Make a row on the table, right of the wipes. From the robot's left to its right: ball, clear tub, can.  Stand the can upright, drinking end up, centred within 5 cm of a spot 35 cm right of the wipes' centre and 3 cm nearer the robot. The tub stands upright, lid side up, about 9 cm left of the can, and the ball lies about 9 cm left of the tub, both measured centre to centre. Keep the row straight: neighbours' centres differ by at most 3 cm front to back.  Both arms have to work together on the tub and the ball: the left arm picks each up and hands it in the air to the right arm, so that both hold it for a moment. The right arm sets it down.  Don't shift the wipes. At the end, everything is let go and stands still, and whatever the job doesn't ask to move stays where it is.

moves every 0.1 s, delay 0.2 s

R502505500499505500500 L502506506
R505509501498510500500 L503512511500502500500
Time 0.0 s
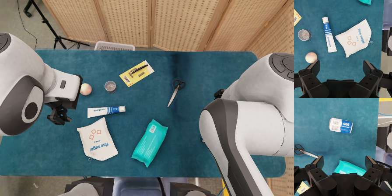C569 R561645287500600498495498400085e555557171 L437642297500600501492501400085e429557179

R508517502497515500500 L506521519500503500500
R509520503497519501500 L507525524500504500500
R510525502497524501500 L508530530500504500500
R512527503497527501500 L509534534499505500500
R513529504496528502500 L511537537499506500500
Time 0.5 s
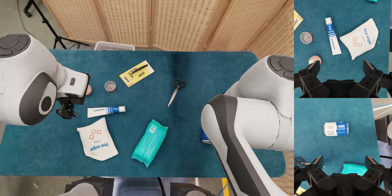C569 R565652287498600494469494405085e553555177 L439651305500600501487501401085e430553190

R513530504496529503500 L511537538500505500500
R513529504497529503500 L511537538500505500500
R513529503497528503500 L510537537500506500500
R512529503498528504500 L511538537499506500500
R513529504498529504500 L511537537500505499500
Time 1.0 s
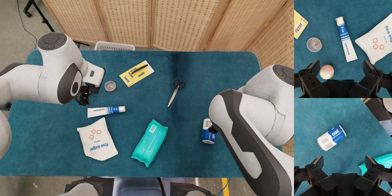C569 R571666288490599490428486432085e552551189 L444668321500600501478501402085e432549217

R513529504498529504500 L510536536500505499500
R513529504499529504500 L510534535500505500500
R513529504500528505500 L508528529499504500500
R513528503500527505500 L508523525500503500500
R510524503500523504500 L504516518500502500500
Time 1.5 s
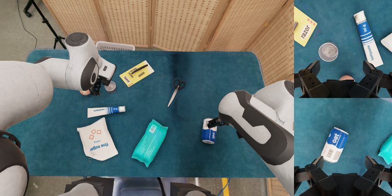C569 R578681290478598495405478480085e556549203 L449688339500600500468500405085e437556245

R509520504501519503500 L503513513500502500500
R505515503501514502500 L502507507
R505511502501511501500 L501502503
R502505501500505501500
hold
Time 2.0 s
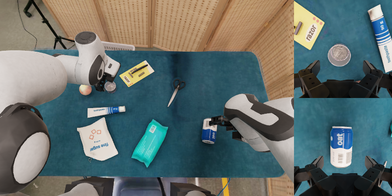C569 R584692291472596506406471519085e561550214 L452697348500600500465500407085e438562256

hold
hold
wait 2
R499508498 L500508502
R498516496 L501516504
R495526493 L502527505
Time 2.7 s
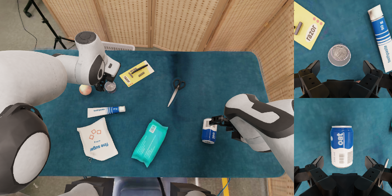C569 R584694291471595507407470523085e562550216 L452697348500600500464500407085e439563257

R493527492 L501529504
R493520494 L500521503
R494514496 L500512502
R494512497 L500507502
R495513495 L500507501
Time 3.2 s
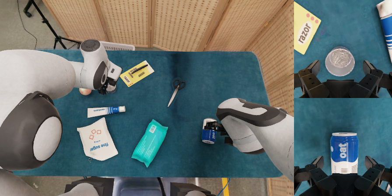C569 R581705287471595506407470523085e564552224 L452708349500600500464500407085e439568263

R496512496 L500508502
R497508498 L500506502
R498504499 L500503502
R498504499
R498505499
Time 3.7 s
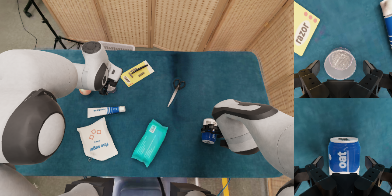C569 R579710286471595507407470523085e565554229 L452711349500600500464500407085e440569265

R497508498
R497508497
R498504499
R500501500500500499460 L500500500500500500460
R500500501500500499460 L500500500500500500460
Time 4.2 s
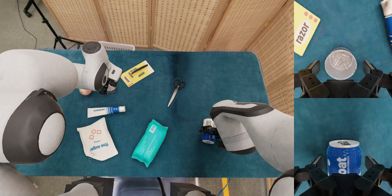C569 R578713285471595507407470523085e565554232 L452711349500600500464500407085e440569265

R500500500500501500460 L500500500500500500460
R500500500500501500460 L500500500500500500460
R500500500500500500460 L500500500500500500460
R500500500500500500460 L500501499500500500460
R500500500500500500460 L500501499500500500460
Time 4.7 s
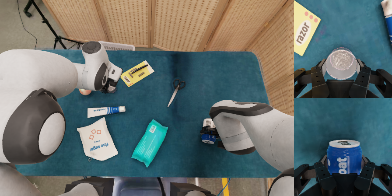C569 R578713285471596507407470523062e565555232 L452711349500600500464500407056e440569265

R500500500500500500460 L500500499500500500460
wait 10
R500494499497499500490 L500494500
R500488499493499500490 L500488500
R501480498489498500490 L500477500
R502476499487497500490 L501472500
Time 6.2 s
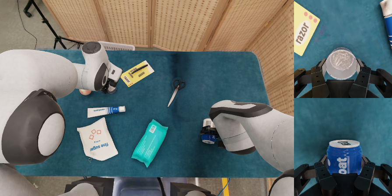C569 R578712284471596504407471523062e565554231 L452710349500600500464500407056e440568264

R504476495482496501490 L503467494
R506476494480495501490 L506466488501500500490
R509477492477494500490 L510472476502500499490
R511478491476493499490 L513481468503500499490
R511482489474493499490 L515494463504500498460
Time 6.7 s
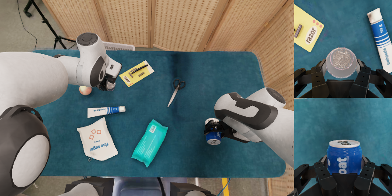C569 R579702282471593477406476524062e565553226 L453697347500600501464501407056e439562255

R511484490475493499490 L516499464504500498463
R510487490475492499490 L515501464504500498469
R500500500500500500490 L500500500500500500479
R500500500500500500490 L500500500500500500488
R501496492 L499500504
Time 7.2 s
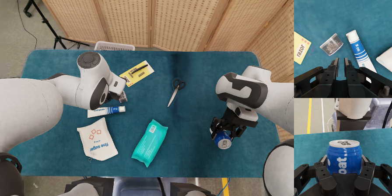C569 R585693275479573435402488519062e568558240 L461693329502600506464507407011e438554240

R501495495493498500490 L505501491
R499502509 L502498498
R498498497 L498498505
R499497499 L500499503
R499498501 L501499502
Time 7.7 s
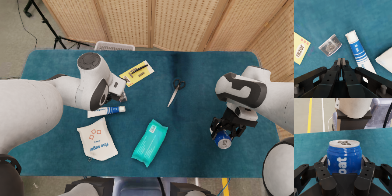C569 R585694275479573435402488518062e568559241 L461693328502600506464507407001e438554240

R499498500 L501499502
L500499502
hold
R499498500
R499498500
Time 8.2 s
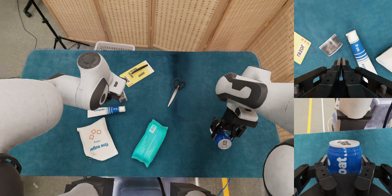C569 R585693275479573435402488518062e568558240 L461692328502600506464507407001e438554240

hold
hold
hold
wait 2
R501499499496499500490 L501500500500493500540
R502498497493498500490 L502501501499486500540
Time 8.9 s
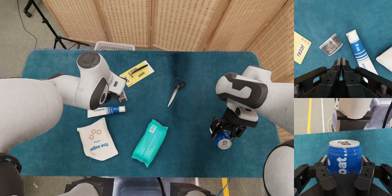C569 R585693275479573435402488518062e568558240 L460692329502600506464507407001e438554240

R505498497489496499490 L503501502498478501540
R506497497487495498490 L504501503498472501540
R507496495482493498490 L505501504498465501540
R508496496480492498490 L505501503498460500536
R509497495478491498490 L505501504498458500527
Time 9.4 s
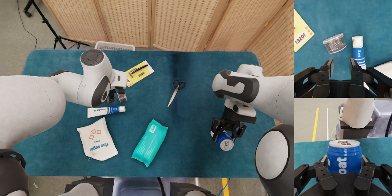C569 R586691272484561422401492514062e569563248 L462693329501600504503504400036e439555242

R510497494477491498490 L505501504498458500518
R509499493476491498490 L506501504497458499509
R509503495477491498490 L506501504498457498500
R508507496480491498490 L506501505499457498500
R508508497483492498490 L506502503499457499500
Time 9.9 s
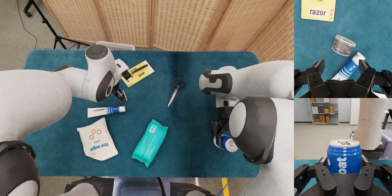C569 R590690268500525403400499500062e568578265 L464693331501600499574499433068e441556244

R506512498488495499490 L506502504499459498500
R504515499491497500490 L506501504500460498500
R503514500495498500490 L504501504500466498500
R502510500 L504501502500472499500
R500506501 L503501502501479499500
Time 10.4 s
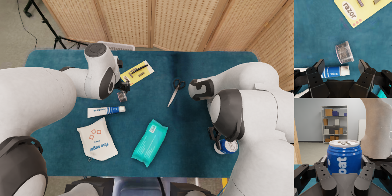C569 R593696266510501400400500490062e567593276 L467694333505600500600495505068e443557246

R501505500 L502500502501485500500
R501504500 L502501500501492500500
R500503500 L501500499
hold
hold
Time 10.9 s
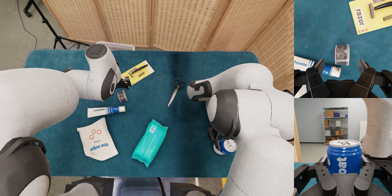C569 R593698266511500401401500489062e567596278 L469694334506600502594493533068e444557246

hold
hold
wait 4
R500502500 L500507500
R500503500 L501513500
R500504500 L502522501
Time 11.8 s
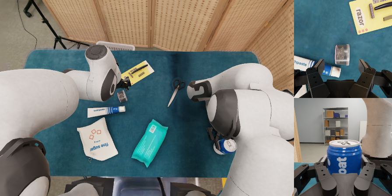C569 R593698266511499401401500489062e567596278 L469694334506600503594493533068e444558246

R500505499 L504523502500501499500
R501505499 L503517502
R501505499 L502512502
R501505499 L502510502
R501505499 L503511502
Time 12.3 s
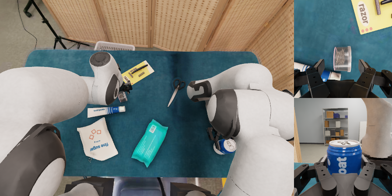C569 R593698266511499401401500489062e567597278 L469704334506600503594494533068e447561252

R501505499 L502510502
R501505499 L501507502
R500505499501500500523 L501506501
R501505499501500500523 L502508501
R501505499501500500523 L503509501
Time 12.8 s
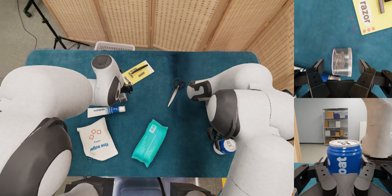C569 R593698266511499401401500489062e567597278 L469708334506600503594493533068e448563255

R500502500500500500516 L502506502
R500499501501500500508 L501502502500501500460
L500500501499501500460
L500501500499500500460
L500501501500500499460
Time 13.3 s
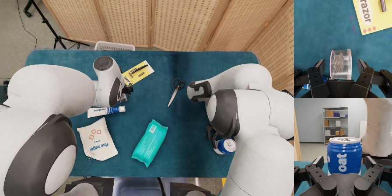C569 R593700266511500401401499489085e567597279 L470710334506600503595494532060e449564257

L500500501500500499460
L500501500500500500464
L501501500500500500466
L501501500500500500466
L500501500499500500466
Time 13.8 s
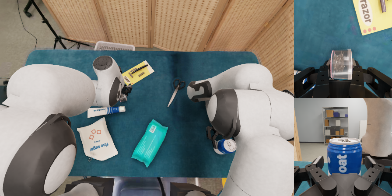C569 R593699266511500401401500489085e567597278 L470710334506600503595493532034e448564257

hold
hold
hold
hold
hold
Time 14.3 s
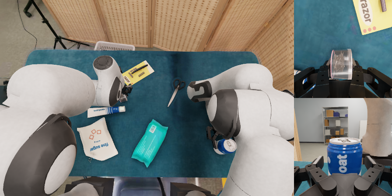C569 R593700266511500401401500489085e567597278 L470710334506600502595494532034e448564257

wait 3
L500492500501500498490
L501483500502501496490
R499499508502500500500 L501467499504501493490
R498498516504500500500 L501459497505501491490
R497496529507500501500 L507455493506502487490
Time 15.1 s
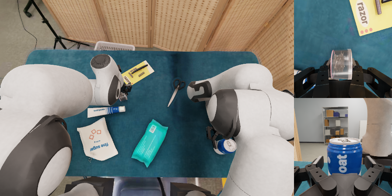C569 R593700266511500401401500489085e567597278 L470706335510599504594490531034e446562254

R496494535508500501500 L513455489508502484490
R486492541510503502500 L522466483509503482490
R477490543510506503500 L526477479509503482490
R464488538508510505500 L531490477509503482490
R456488531505512506500 L533493478509503482490
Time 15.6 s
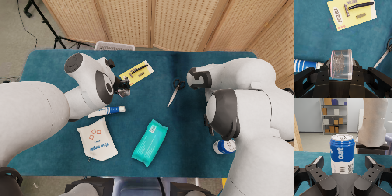C569 R589697283508517402400499492085e565595278 L477685331535592516589462525034e440553237

R452489526504513506500 L535495475509503482490
R453489527504512507500 L534496475509503482490
R453488527503512508500 L533497476510503482490
R453488527502513508500 L533497476509504482490
R453489527502513509500 L533497476509504482490
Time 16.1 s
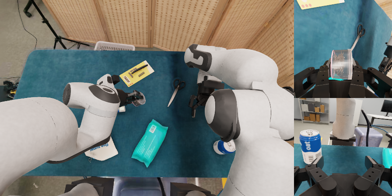C569 R565691299484527405402487513085e564595278 L495683319563573525573433512034e441552231

R453488527502512510500 L533496476508504482490
R453487522501510509500 L532497477508504483490
R453488518501509509500 L531498477508504484490
R461491507500507506500 L526498481507503486490
R468492500500505504500 L522499483506503488490
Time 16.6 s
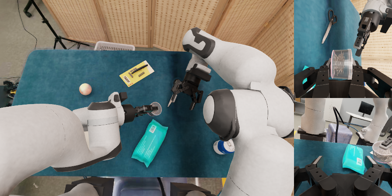C569 R540685312460526412410470532085e564597279 L513681306585545527548412496034e442553234

R478494494 L515498489504502492490
R484496493 L512498492503501494490
R493498495 L506498496502500497490
R498499498 L502498498
hold
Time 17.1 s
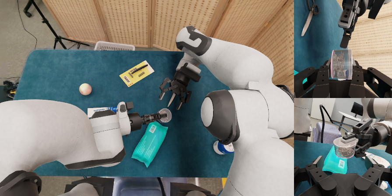C569 R526682311454524414414466537085e561593277 L522681299592528526532406487034e444555240

L499498500
hold
hold
hold
hold
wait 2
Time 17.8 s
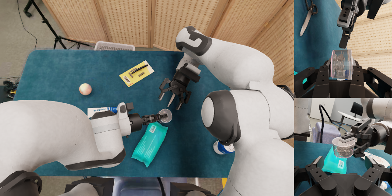C569 R526682311454524415414465537085e561592277 L522681299592528527532406487034e444555240

R497501492
R493502484
R491503479
R491502482
R493501487
R495501489
R496501491
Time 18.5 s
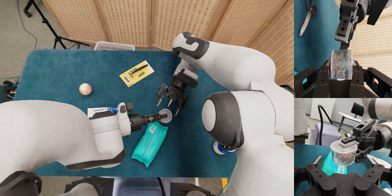C569 R523682304454523414414466537085e560588274 L522681299592527527532406487034e444555240

R496501492
R496501493
R496501493
R496501493
R497501494
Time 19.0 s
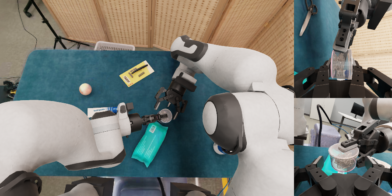C569 R521682300454523414414466537085e559585272 L522681299592527527532406487034e444555240

R498501496501500500460
R499501499500500500460
R500500500500500500460
R500500500500500500460
R500500500500500500460
